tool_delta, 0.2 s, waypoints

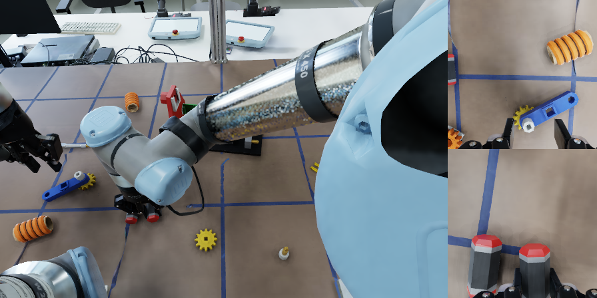R -194 594 302, 1 100 0, 98 -1 21, 30. L -412 455 346, 0 100 1, -100 0 -3, 45. Camera 612, -2 76 65, 100 2 0

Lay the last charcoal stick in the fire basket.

R514513461500500503470 L500500500500500500501
